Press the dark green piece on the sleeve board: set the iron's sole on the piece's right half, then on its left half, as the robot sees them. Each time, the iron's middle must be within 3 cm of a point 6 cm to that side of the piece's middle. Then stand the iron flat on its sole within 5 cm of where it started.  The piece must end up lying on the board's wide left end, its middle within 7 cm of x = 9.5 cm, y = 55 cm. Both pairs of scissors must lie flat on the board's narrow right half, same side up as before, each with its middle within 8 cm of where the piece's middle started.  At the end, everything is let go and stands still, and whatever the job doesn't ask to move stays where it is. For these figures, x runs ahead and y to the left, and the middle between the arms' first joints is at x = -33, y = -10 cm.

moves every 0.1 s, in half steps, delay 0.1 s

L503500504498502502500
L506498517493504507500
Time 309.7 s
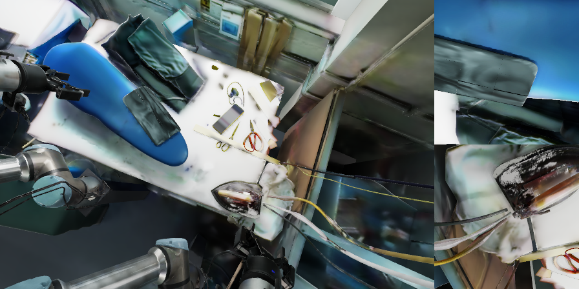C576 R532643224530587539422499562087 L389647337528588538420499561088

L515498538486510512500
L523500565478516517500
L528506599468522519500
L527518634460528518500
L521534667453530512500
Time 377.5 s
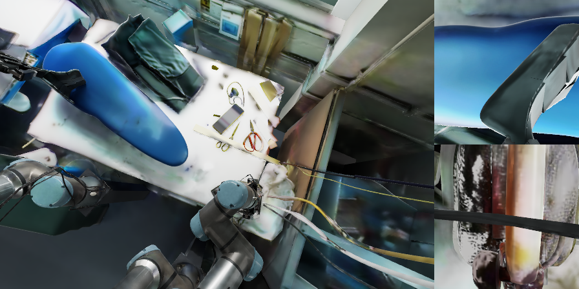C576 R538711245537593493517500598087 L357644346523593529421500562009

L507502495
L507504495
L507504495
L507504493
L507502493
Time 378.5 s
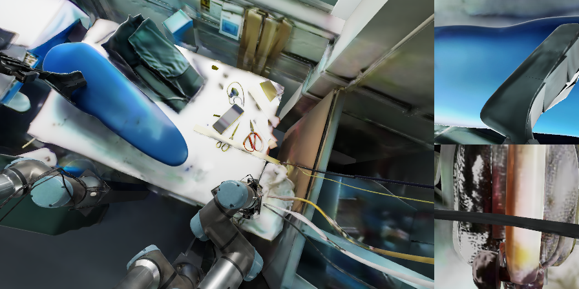C576 R538711245537593493517500598087 L358644345523593529421500562009

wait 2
L507506493
L514512484498500502491
L519518477
L520520473497500505491
L522522471495500505491
L524524468495500505491
L524524468495500505491
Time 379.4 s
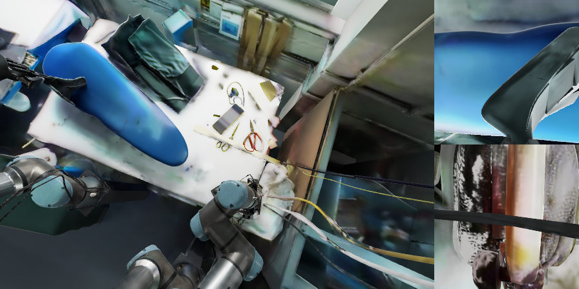C576 R538711245537593493517500598087 L361647341522594528421500562009

L526526466495500505491
L526526466495500505491
L526526466495500505491
L526526466495500505491
L526526466494500503491
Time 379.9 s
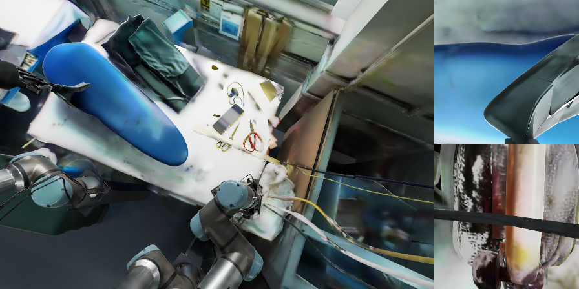C576 R538711245537593493517500598087 L365651336519595525421500562009

L526526466494500503491
L526524466494500503491
L526524466495500505491
L526524466495500505491
L526526466495500505491
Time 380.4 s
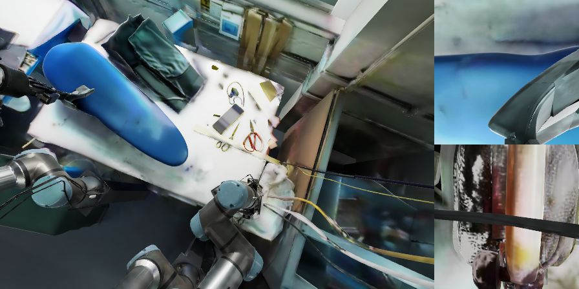C576 R538711245537593493517500598087 L369654331518596522421500562009

L526526466495500505491
L524526466495500505491
L526526468495500505491
L526526468495500505491
L526528470
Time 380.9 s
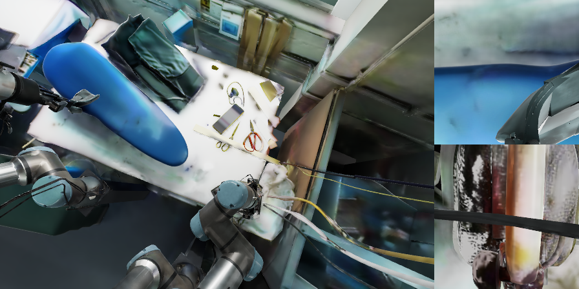C576 R538711245537593493517500598087 L373658326515597519421500562009

L526528470494500503491
L526528470
L526530472495500505491
L527530474495500505491
L529532476495500505491
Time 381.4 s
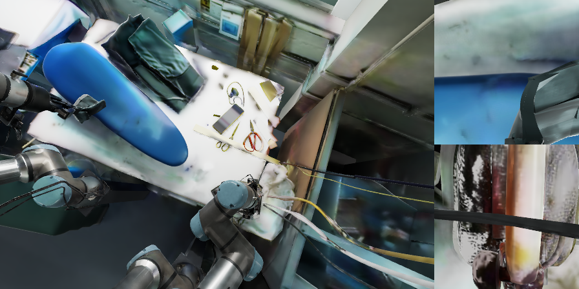C576 R538711245537593493517500598087 L377663322513598517421500562009

L529532478
L529534478496500503491
L530536480496500503491
L530536482496500503491
L530536482497500505491
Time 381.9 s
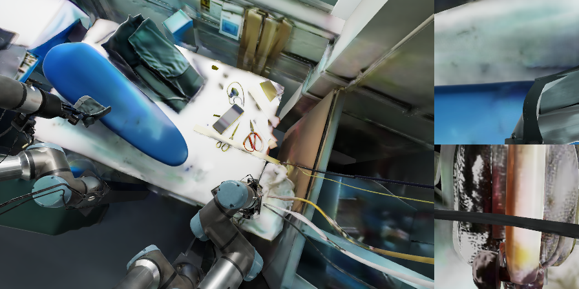C576 R538711245537593493517500598087 L381668318511598514421500562009

L530536484495500505491
L530536484495500505491
L530536484495500505491
L530536484
L530536484494500503491
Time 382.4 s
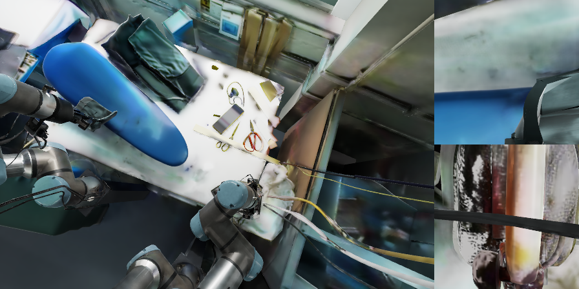C576 R538711245537593493517500598087 L385673316509599512421500562009

L530536484
L530536484494500503491
L530536484
L530536484494500503491
L532538483
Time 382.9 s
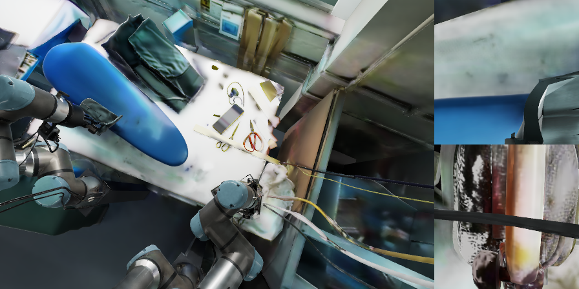C576 R538711245537593493517500598087 L389678313507599509422500562009

L532538483495500505491
L530536484
L522528487
L522526487
L520524487496500503491
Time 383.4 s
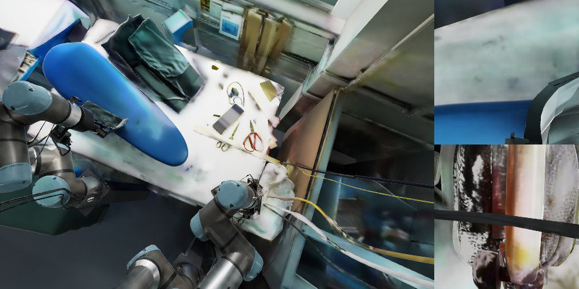C576 R538711245537593493517500598087 L394684311506600507422500562009

L521526489
L521524489
L521524489
L519522489496500503491
L517520492
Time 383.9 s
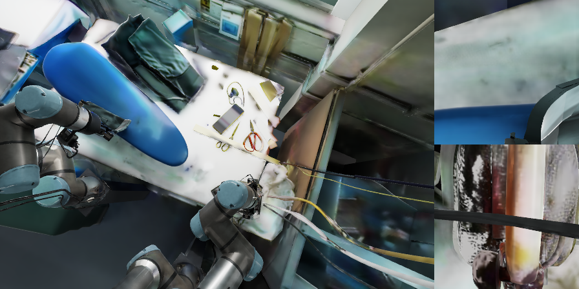C576 R538711245537593493517500598087 L396687309505600506422500562009

L515518492
L513516492
L513514494
L511512494
L511512494498500500491
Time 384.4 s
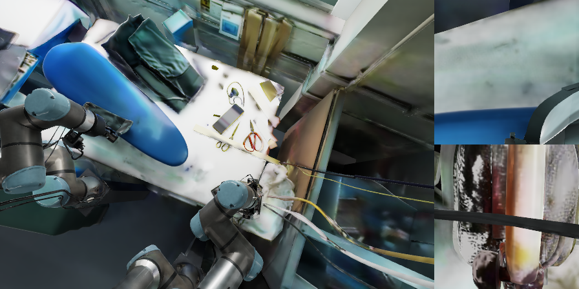C576 R538711245537593493517500598087 L398690308504600505422500562009

L509510495
L509510495
L508508497
L508508497
L508508497498500502491
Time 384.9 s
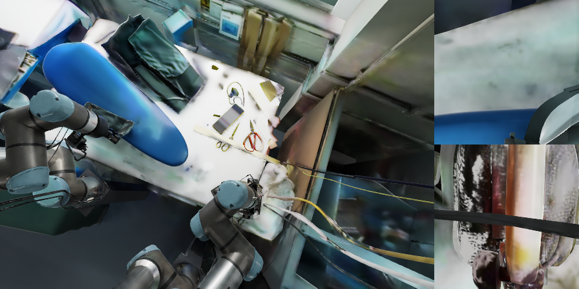C576 R538711245537593493517500598087 L400692307503600504422500562009

L508506497
L508506497
L508506497
L508504497
L508504497
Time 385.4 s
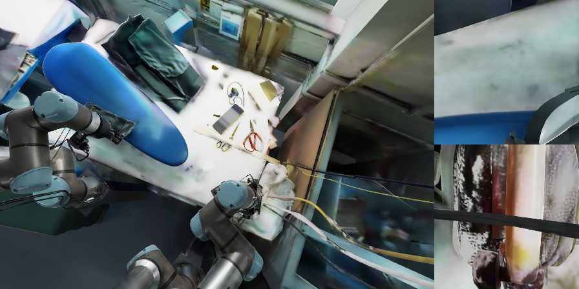C576 R538711245537593493517500598087 L401693307502600504422500562009

L506506497
L506506497
L506506497
L506506497
L504504499
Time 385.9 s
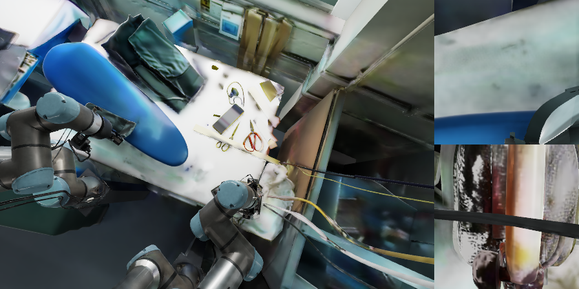C576 R538711245537593493517500598087 L401693306502600503422500562009

L504502499
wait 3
L501512496498500500491
L501522492
L500534488
L498532488498500502491
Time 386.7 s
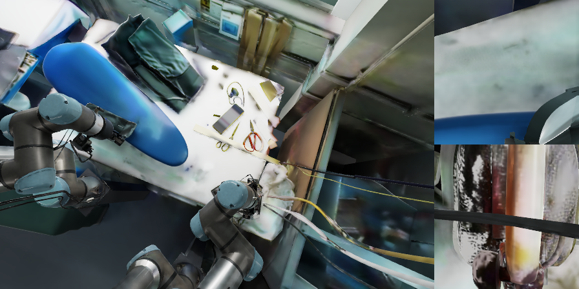C576 R538711245537593493517500598087 L402695306502600503422500562009

L498536488
L498538486496500503491
L500542486
L500546484
L500542486
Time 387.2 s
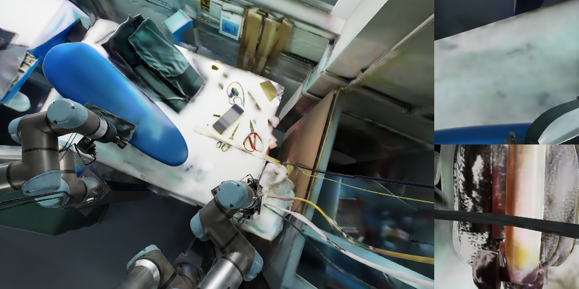C576 R538711245537593493517500598087 L402700304501600502422500562009

L502542488
L507542491498500502491
L509544493
L511544492
L518534502
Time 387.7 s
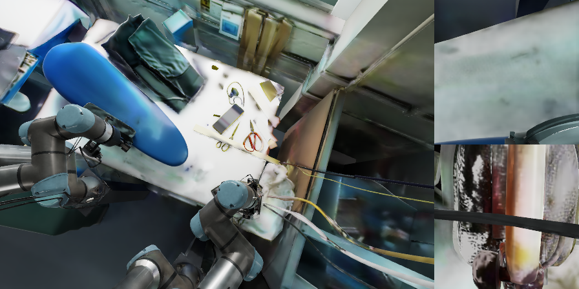C576 R538711245537593493517500598087 L403707302501600501421500562009

L528522510
L533512520
L538506525
L500500500
L500500500
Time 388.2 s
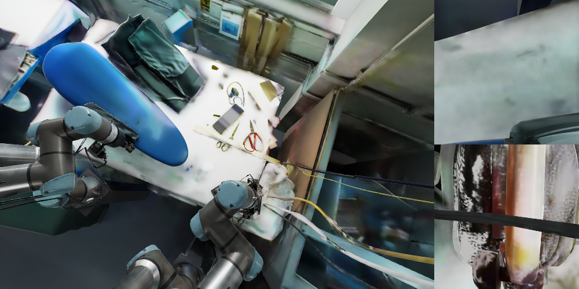C576 R538711245537593493517500598087 L405710302500600500421500562010

L493502495
L494502497
L494500497
L494500497
L496500499
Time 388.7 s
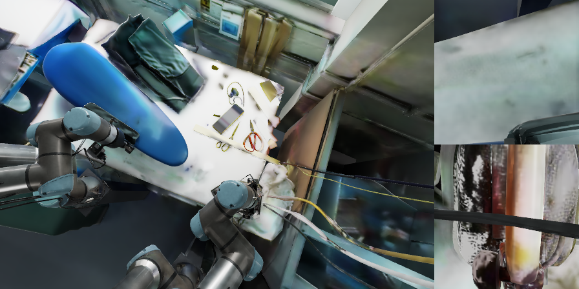C576 R538711245537593493517500598087 L404710301500600500422500562010

hold
hold
hold
hold
hold
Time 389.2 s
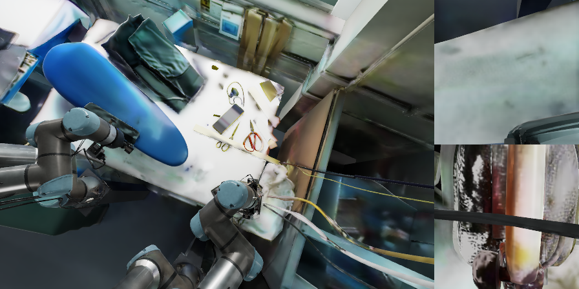C576 R538711245537593493517500598087 L404710301500600500422500562010

hold
hold
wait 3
L500498502502500498490
L502496502505500495490
L505494503507500493490
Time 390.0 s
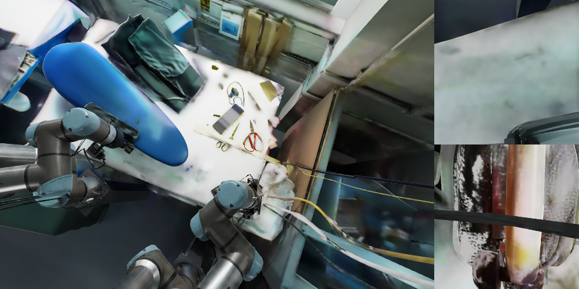C576 R538711245537593493517500598087 L404710301500600501422500562010

L506492503511500490490
L506490503511500490490
L507490505513500490490
L507490505513500490490
L509492505513500490490
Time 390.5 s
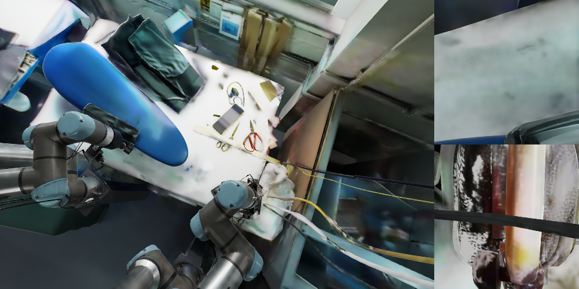C576 R538711245537593493517500598087 L404709302505600506422500562010

L516494510513500490490
L520494513514500488490
L527496519514500488490
L531498520514500488490
L533500522514500488490
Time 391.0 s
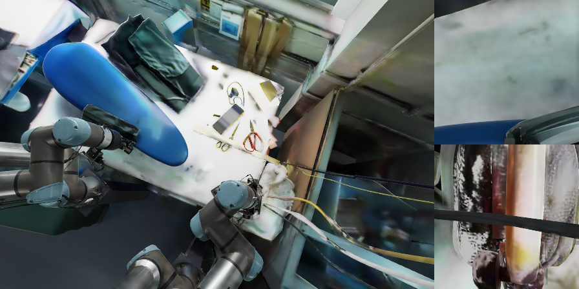C576 R538711245537593493517500598087 L407708303510599513421500562010

L536502523514500488490
L536502523516500488490
L536504523514500488490
L535504521514500488490
L535504519515500490490
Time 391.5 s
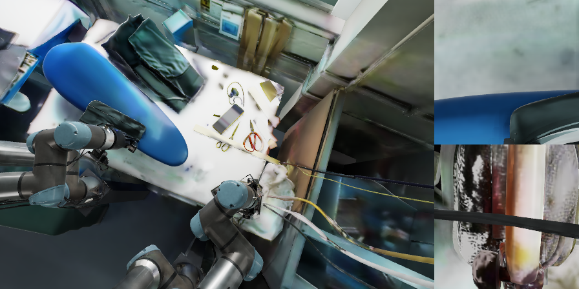C576 R538711245537593493517500598087 L412708307517596520422500562011

L539504517513500490490
L540504515509500493490
L538504513507500495490
L538504509
L535504507
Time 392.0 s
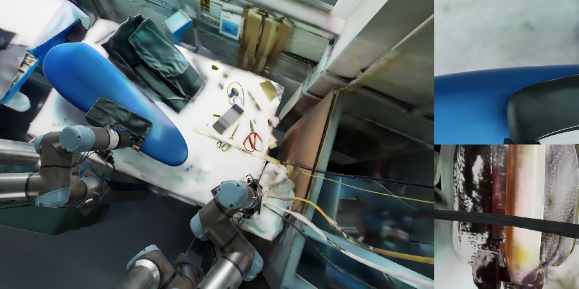C576 R538711245537593493517500598087 L418708309521594526421500562011

L533504504
L531504504
L522502501
L522502501502500500490
L520502501
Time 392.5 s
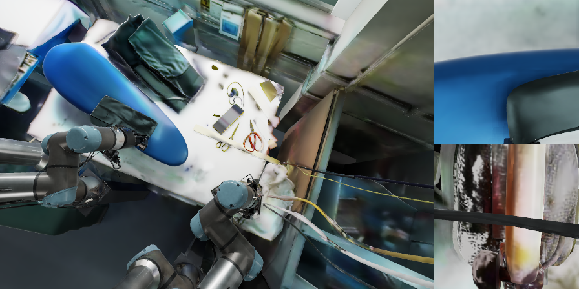C576 R538711245537593493517500598087 L422708310522594527421500562011

L520502501
L520502501
L518502502
L518502500
L516502500
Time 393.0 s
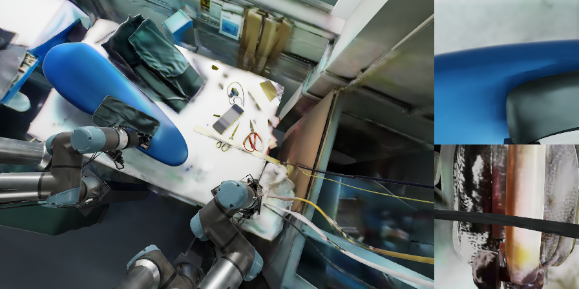C576 R538711245537593493517500598087 L425708310522593528421500562011

L512502500
L512502498
L510502499
L510502499500500498490
L510502499
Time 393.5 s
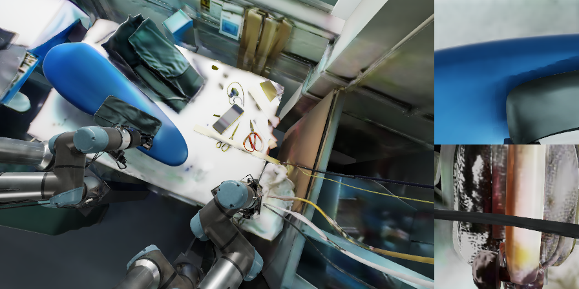C576 R538711245537593493517500598087 L427709311522593528421500562011

L510502501
L510502501
L508502501
L508502501
L508502501
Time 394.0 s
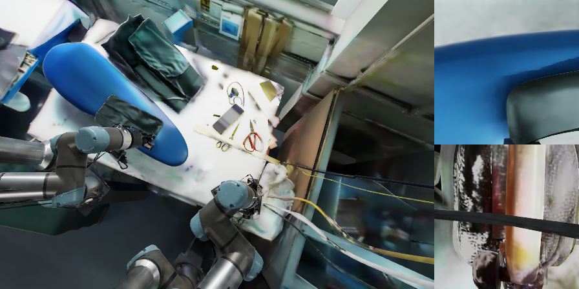C576 R538711245537593493517500598087 L428709311523593528421501562011

L508502501
L508502501
L508502499502500500490
L508502499
L506502499
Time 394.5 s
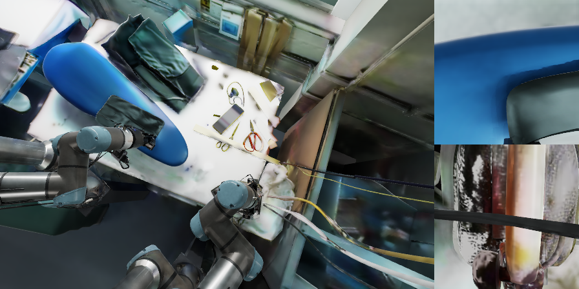C576 R538711245537593493517500598087 L430709311523593529421501562011

L506502499
hold
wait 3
L503494492500504502490
L508488483500508502490
L511488478500510502490
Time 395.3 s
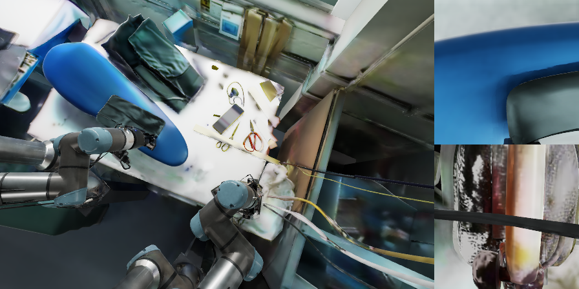C576 R538711245537593493517500598087 L430709311523593529421500562011

L515490478500512500490
L517492477500510500490
L517496479498510500490
L514496484498508500490
L512498486498506500490
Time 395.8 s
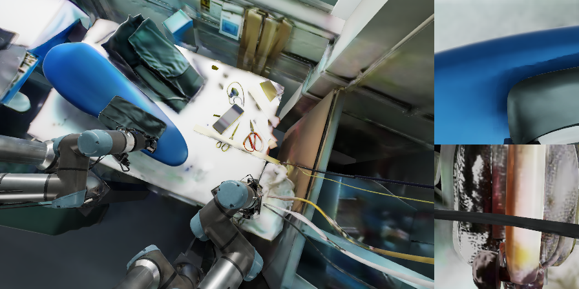C576 R538711245537593493517500598087 L432708308524593528425500566010

L513498488500506500490
L513500488
L513500488500506500490
L511500488
L511498490500506500490
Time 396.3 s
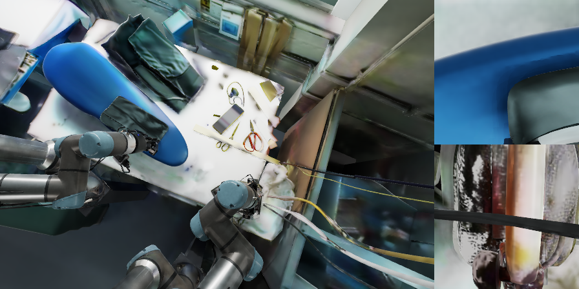C576 R538711245537593493517500598087 L434708306525593527427500568010

L509498491
L507498493
L507498493
L507498493500504498490
L507500493
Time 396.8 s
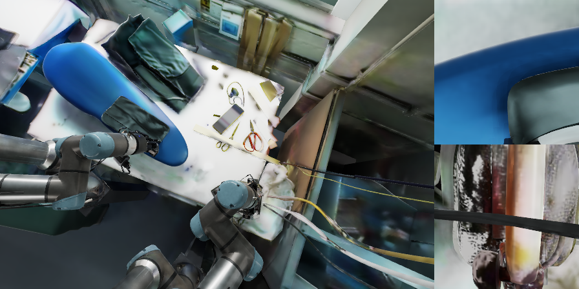C576 R538711245537593493517500598087 L435708305525593527428500569010

L507500493
L507500493500504500490
L507500491
L507500491
L507500491500504500490
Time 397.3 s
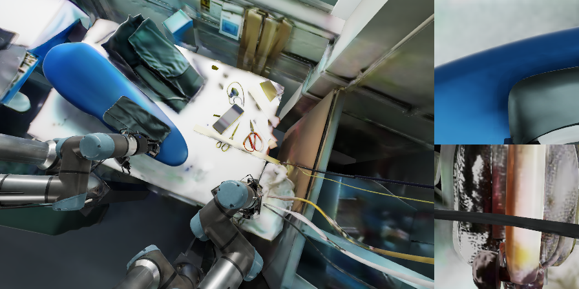C576 R538711245537593493517500598087 L436707304526593526429500571010

L507500493
L507500493500504500490
L505500495
L503500495
L504500497
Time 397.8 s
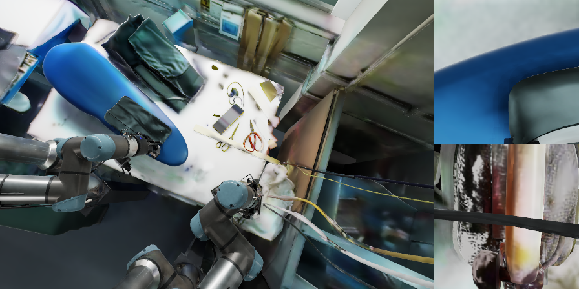C576 R538711245537593493517500598087 L436708303527593526430500572010

hold
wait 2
L502498500500500500540
L500498500500500500540
L500498500500500500540
L498498500500500500540
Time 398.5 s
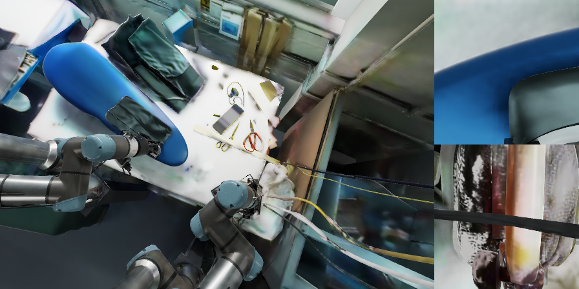C576 R538711245537593493517500598087 L437707303527593526431500572013

L496488499500500500534
L495476495500500500518
L495472495
L495464493
L493460493
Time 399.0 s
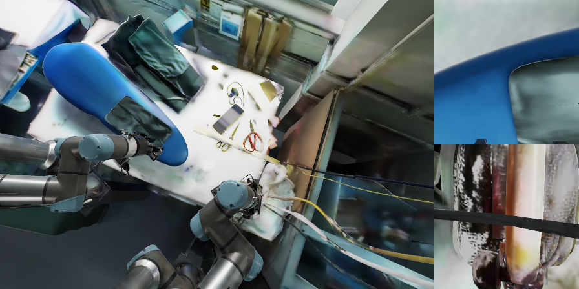C576 R538711245537593493517500598087 L437705302527593526431500572050

L493456493
L493454493
L495464495
L495464495
L493462493
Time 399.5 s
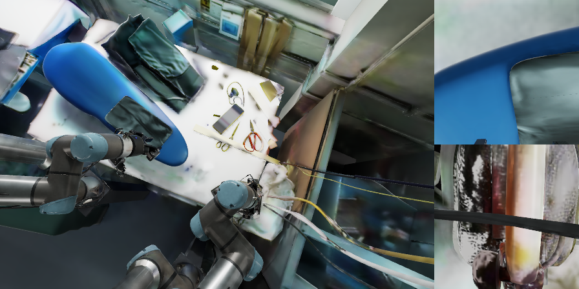C576 R538711245537593493517500598087 L436699301527593526431500572050

L495470495
L495478497
L498488498
L498494500
hold
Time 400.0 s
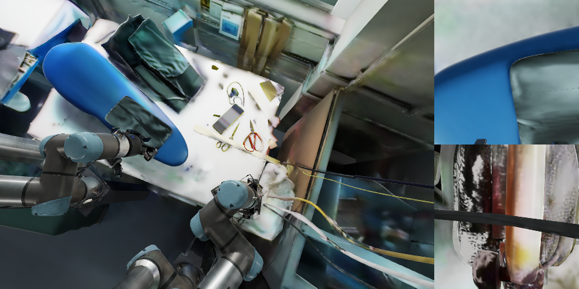C576 R538711245537593493517500598087 L435695300527593526431500572050

hold
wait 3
L499500504
L494496517498500502500
L483492537495498507500
L472484560491498511500
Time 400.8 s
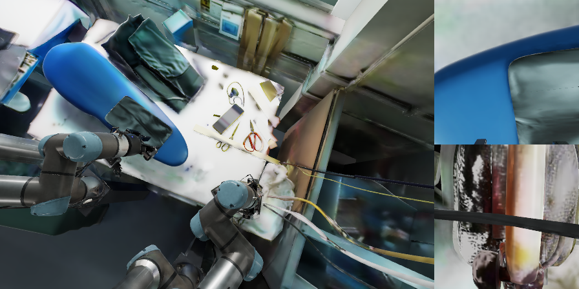C576 R538711245537593493517500598087 L435695301527593526431500572050

L455476587488496516500
L440468609484494516500
L423460630482494517500
L405454644478492515500
L386446657473492512500
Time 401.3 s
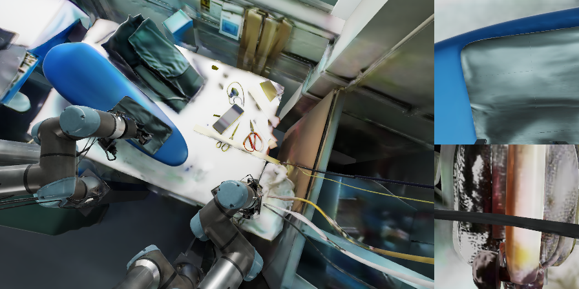C576 R538711245537593493517500598087 L428691314519596520429499570050

L367440664471492508500
L351434666470490502500
L335430664469490496500
L322426658470488490500
L313424649473488483500
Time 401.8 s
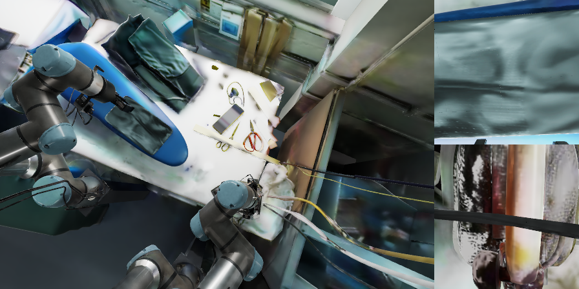C576 R538711245537593493517500598087 L408682339515599507426506567050

L307424636477488479500
L307424622481488476500
L313428605486488474500
L324434587491488475500
L344442570495490476500
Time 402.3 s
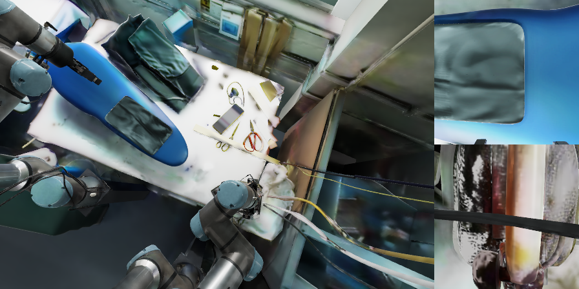C576 R538711245537593493517500598087 L380670359525597496423522560050

L370454552497492480500
L404466535498494484500
L437478523499496490500
L463488513499498494500
L481494507
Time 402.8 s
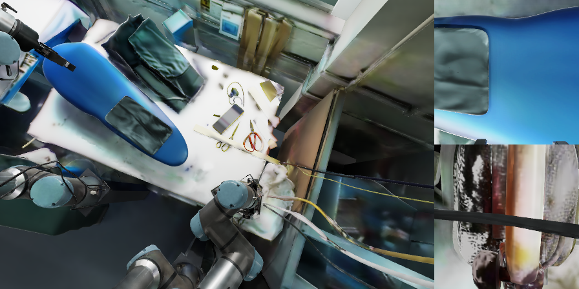C576 R538711245537593493517500598087 L362664366534594496423530556050

L492498503
hold
hold
hold
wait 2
R492504501501500508487
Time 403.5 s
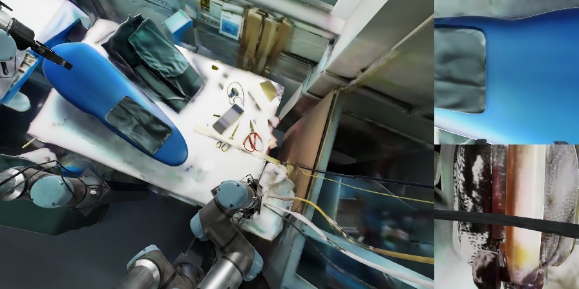C576 R538711245537593493517500598087 L360663367535594496423531556050

R486508502504500514487
R475514506505500524487
R467518507506500531490
R465518509507500533500
R463520509507500537500
